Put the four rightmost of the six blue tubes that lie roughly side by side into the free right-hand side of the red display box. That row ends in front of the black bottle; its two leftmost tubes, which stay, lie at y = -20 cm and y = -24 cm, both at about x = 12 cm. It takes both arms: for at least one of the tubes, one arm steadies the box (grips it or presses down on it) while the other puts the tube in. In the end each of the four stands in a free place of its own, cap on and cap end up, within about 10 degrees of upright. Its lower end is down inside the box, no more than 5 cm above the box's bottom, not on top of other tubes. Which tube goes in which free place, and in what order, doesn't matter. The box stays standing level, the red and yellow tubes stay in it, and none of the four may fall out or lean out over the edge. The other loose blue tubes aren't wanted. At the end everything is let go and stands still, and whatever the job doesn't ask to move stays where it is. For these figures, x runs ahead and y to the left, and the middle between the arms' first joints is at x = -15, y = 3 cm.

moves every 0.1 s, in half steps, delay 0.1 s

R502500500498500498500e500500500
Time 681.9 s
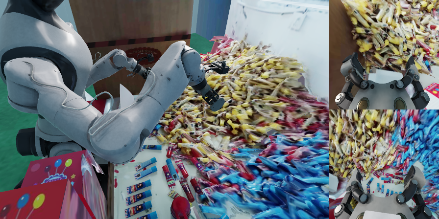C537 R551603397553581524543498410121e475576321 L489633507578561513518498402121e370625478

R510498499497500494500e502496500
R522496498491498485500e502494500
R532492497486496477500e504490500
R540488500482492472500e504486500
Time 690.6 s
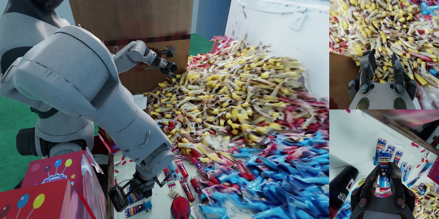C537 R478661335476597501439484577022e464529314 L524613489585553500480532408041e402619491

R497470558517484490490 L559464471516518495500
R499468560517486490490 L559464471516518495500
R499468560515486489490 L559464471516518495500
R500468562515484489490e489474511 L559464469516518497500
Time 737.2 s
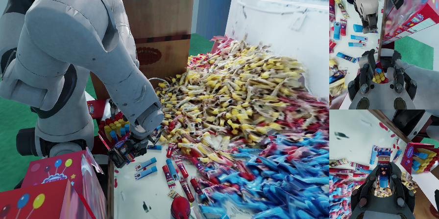C537 R472643368476596515429472565021e462513328 L457619387490564423421449467044e442534498

R495444534521484490490 L563470496484484527500
R495446534521486492490 L562478506486484525500
R495454530519488492490 L553484511488486523500
R496464522515490493490 L545490510490488517500
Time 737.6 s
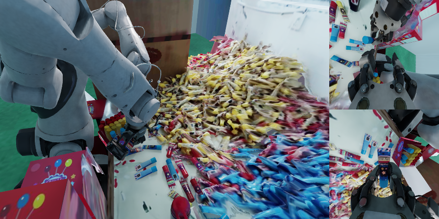C537 R470633374479594526421468552021e454508323 L468614388487553416435432466044e442540500

R496472518511492495490 L535492509491492511500
R499478514508494497490 L529494511493494509500
R497482512506496497490 L525496510495494510500
R497486508504496498490 L519496508495494508500
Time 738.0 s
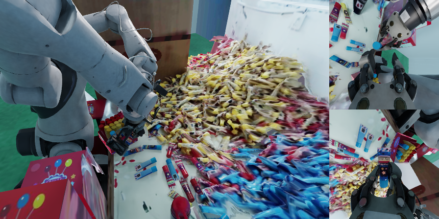C537 R470628377480593531418467547021e450507321 L474613390487548413442425467044e442544502

R497488508504496498490 L515498507497496506500
R499488506504496498490 L516498505497498506500
R497488508504496498490 L516496505495496506500
R497490508504498498490 L514498503495496506500
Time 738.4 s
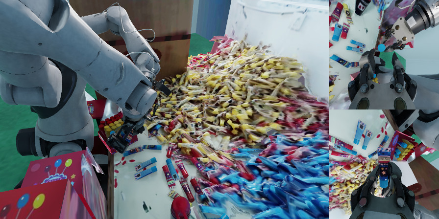C537 R470626378481592533416467544021e448506320 L477612391488546412446422467044e442545502

R497492506 L510498503
R498496504 L508498503
Re497504490
Re499506490
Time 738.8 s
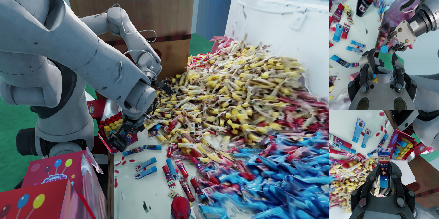C537 R469625379481592534416467543021e447506319 L478612392488545411447421468044e442546502

hold
hold
hold
L497506490498502502500
L496512480496504504500
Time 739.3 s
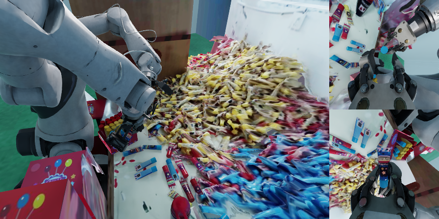C537 R469625379481592534416467543021e447507318 L479612391488544411448421468044e443547501

L493516471496504504500
L495514471
L494512473
L496510476
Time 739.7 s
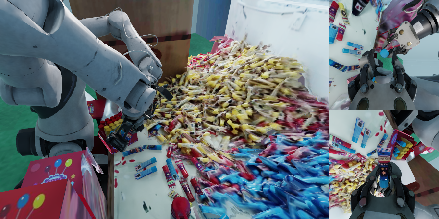C537 R469625379481592534416467543021e447507318 L477615386485542410449419471044e445550498

L497508484500502500468
L499504492500502500468
L498502498500500500478
L498500500500500498489
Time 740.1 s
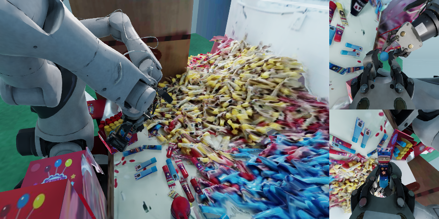C537 R469625379481592534416467543021e447507318 L477616384485542410449419471023e445551497

L498500500500500498489
L500500500500500500489
R502498500502500500517
R502498500502500500517
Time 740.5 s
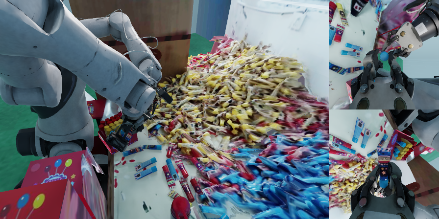C537 R469625379481592534416467543024e447507318 L477616384485542410448419471023e445551497

R502500500500500500513
hold
hold
hold
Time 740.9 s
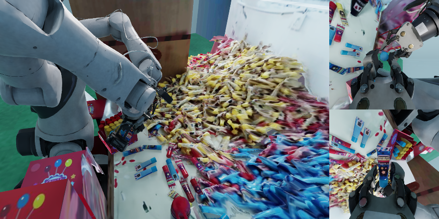C537 R469625379481592534416466543036e446507317 L477616384485542410448419471023e445551497

hold
R502484478502502500500
R504466458502504502500
R528484452505516507500 L493502489502502496490
R550510456509524511500 L486502479505502492490
R543520464509522511500 L482500478505504492490
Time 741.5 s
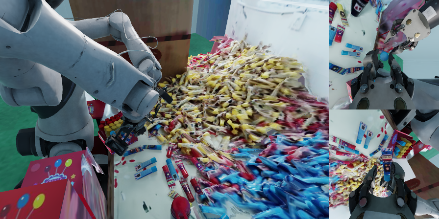C537 R474622371480590539421461548037e443508314 L476616383486543411446421470023e446550496

R541524466509522513500 L478500476505504490490
R545528464511526515500 L475502470507504487490
R539526465507522513500 L472500471507506491490
R539528467509524513500 L472502475507506489490
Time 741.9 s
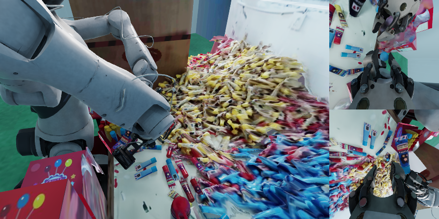C537 R483627364479586547433452557037e448514310 L472617378486548413440426469023e446547493

R547532468512530517500 L472504477510506483490
R530526475507522513500 L473502484507506489490
R517528491507520511470 L475502492507506491490
R516530505513528515470 L474506496509504485490
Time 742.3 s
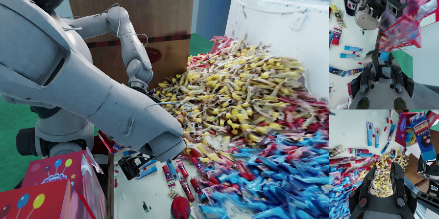C537 R489631360480580556448443563026e453521308 L468617375488554416433433467023e447543490

R504540522510518519481 L462508499510508483490
R488542541509500517500 L461510505510510483490
R474534560507486513500 L471510509507510487490
R466528563503482510500 L473508510505510488490
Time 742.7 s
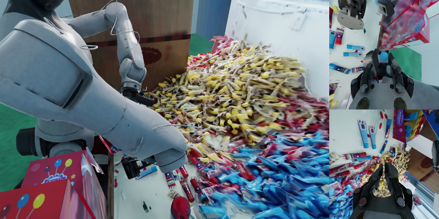C537 R489639367474574562457434561004e460528309 L461619375490560420424443467023e446539490

R464524565501478510500 L477508512505508490490
R474516540501486506500 L487506509505506494490
R472514540501488506500 L491506511505504494490
R467514551501486506500 L487508515505506490490
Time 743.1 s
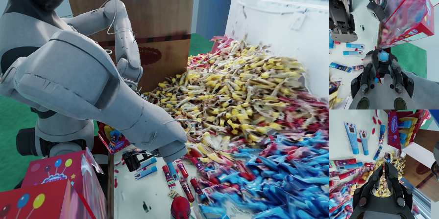C537 R483642377465572559454431556004e467532314 L457620377489562423420448469023e445537490

R460516565501484506500 L478508518505508490490
R470510543502488504500 L489504513503506494490
R468510543502488504500 L491504513503506492490
R463512555501488506500 L486506519505506490490
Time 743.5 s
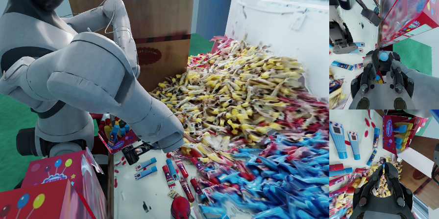C537 R478644387458571556451430551004e472534321 L454621379489565425416453472023e445535490

R456514566501484506500 L480508522507508491490
R468512543500488504500 L489506515503506494490
R468512543500490504500 L490506517503504492490
R465514553501488506500e523522538 L486508523505506490490
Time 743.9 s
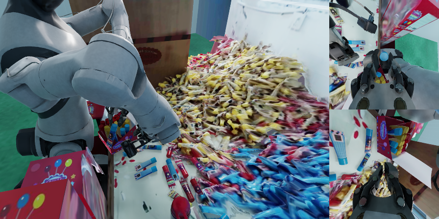C537 R471647397451569553449428548004e477537329 L451623383489568427412459475023e444533491

R456514564503484506500 L480508524505508490490
R470510543502490504500 L490506517503504494490
R470512541500490504500 L486508523505506492490
R465518549500488504500 L481510530505510488490
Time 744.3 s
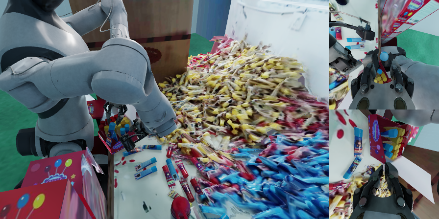C537 R465649406445567549448426543004e481541336 L447625387489570430409464478023e442530492

R466514545502488504500 L481508528505508490490
R463520537502488504500 L481510534505508490490
R461524535502488504500 L476512540507510487490
R470518523502492504500 L483508529505506490490
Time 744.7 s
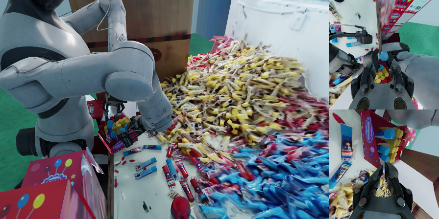C537 R458653415439565545447424537004e483544344 L443627394490574434405473484023e441527494

R485514511 L484506527505506492490
R493516505 L485510531505508490490
R491514507500498500500 L483510533505508490490
R493508505 L492504519503504494490
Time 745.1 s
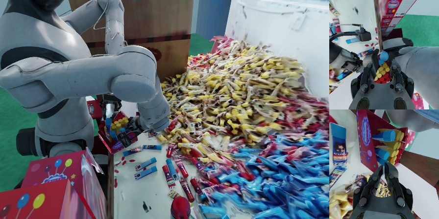C537 R455656416438564544447424537004e485548347 L439629399491577437403479488023e439525496

R498506504 L493502515502504496490
R500508500 L493504515503504494490
R500508500 L490504517
R500508500 L493504513500502496490
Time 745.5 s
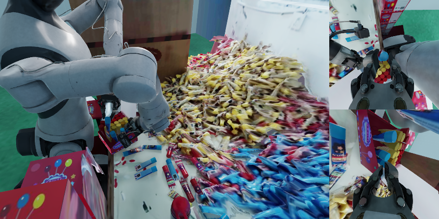C537 R455657417438565544447424536004e485549348 L437629402491578438402481490023e438523497

R500506500 L495504514500502496490
R500506502 L495504514502504496490
R500506502 L495502514502504496490
R498504502 L497502510
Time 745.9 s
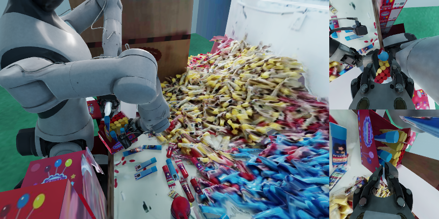C537 R455658417437564544447424536004e485550348 L436630404492579439402484492023e437523497

R500504500 L500502504
L502500500
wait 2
L496518498503500494490
L493538493505500490490
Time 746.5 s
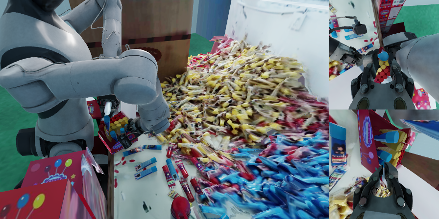C537 R455659417437564544447423536003e485550349 L437631405495579440401487492023e438523496

L492554501509502491490
L507560513511502489490
L511554509511500489490
L506546503509500493490
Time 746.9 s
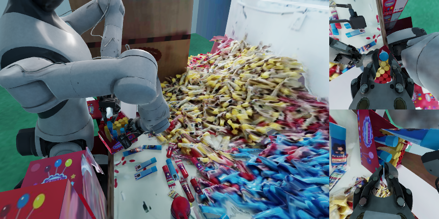C537 R455659417437564544447423536003e485550349 L438642406501584445401495491023e442527490

L487538489507502495490
L481532484507500495490
L477520484
L485518491
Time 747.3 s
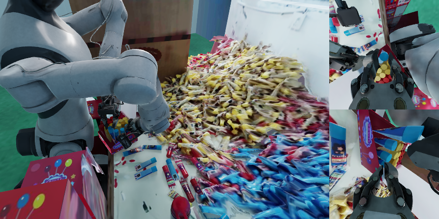C537 R455659417437564544447423536003e485550349 L436648403504585448400500491023e445532485

L494520497
L498522500
L500518500
L500516498
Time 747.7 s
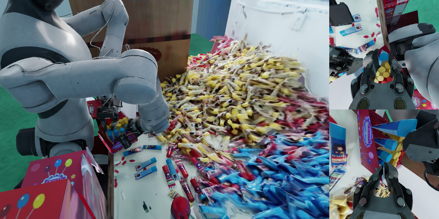C537 R455659417437564544447423536003e485550349 L435651403504586448400499491023e446535483

L500516498
L498516500
L498514500
L498508500
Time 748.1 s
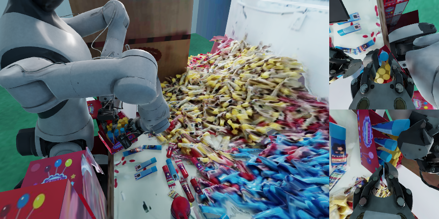C537 R455659417437564544447423536003e485550349 L435654403504586448400499491023e447537482

hold
hold
hold
L500502500500500500514
hold
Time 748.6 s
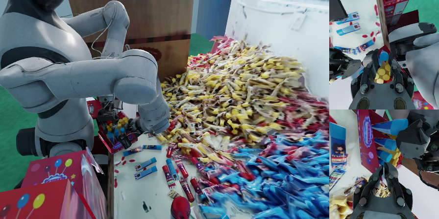C537 R455659417437564544447423536003e485550349 L435654403504586448400499491025e447537482

L500500500500500500496
L500500500500500500490
L500500500500500500493
hold
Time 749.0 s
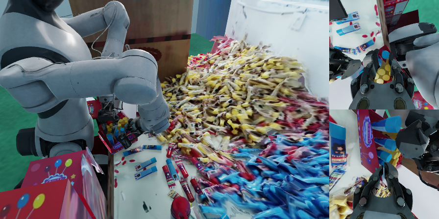C537 R455659417437564544447423536003e485550349 L435655403504586448400499491024e447537482

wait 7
L500496500
L500490500
R502494498 L496466502500502500509
R504486496 L493446505502502502509
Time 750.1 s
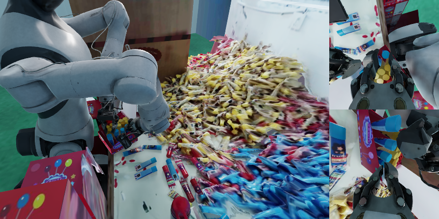C537 R455659417437564544447424536003e485549348 L434652403503586448400499492026e446534483

R507480493 L485450529509504509506
R509478491 L477462552515508513500
R509480493 L479472552513508511500
R511482491 L479476554515508511500
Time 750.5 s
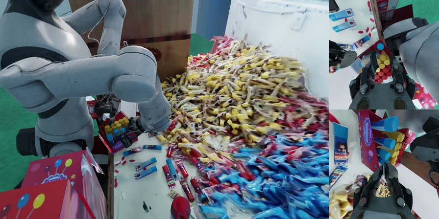C537 R457655416438565544446424536003e484547347 L430644411494589455400491497032e442525487

R513484487 L472482564517508516500
R513486487 L477484556515508513500
R515488489 L477484558517508514500
R517488488 L472482562517508516500
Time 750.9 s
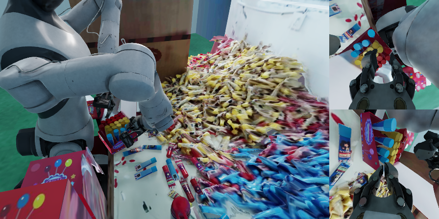C537 R459653413437565543446424536003e484545345 L423641422481592466402480503032e437518490

R517490488 L477484556515506513500
R519488488 L477484558515508513500
R517488488 L474484560517508516500
R517490490 L479486554515506513500
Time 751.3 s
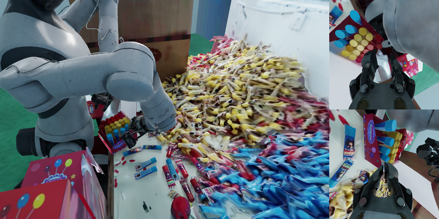C537 R462651411437565544446424536003e483544343 L417638434468592478405469506032e434514491

R511494493 L489490531509504507500
R509494495 L490492525508504505500
R509494493 L486492527507504507500
R509494493 L485492529507504507500
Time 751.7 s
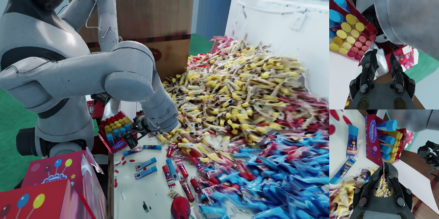C537 R464650409437565544446424536003e483543342 L415636440463592485407464507032e432511491

R509494495 L490492523505502507500
R506494497 L492494517506502505500
R506494497 L495496516
R504496496 L493496513504502504500
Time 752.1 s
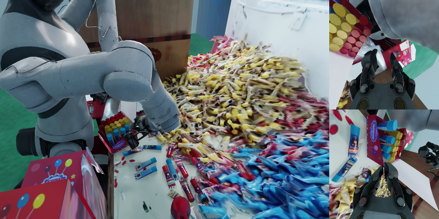C537 R465649409437565544446424536003e483543341 L413635444460591489408461508032e431510491

R504496496 L493494515504502504500
R504496496 L497496514504502502500
R504496498 L497496512
R504496498 L495498506
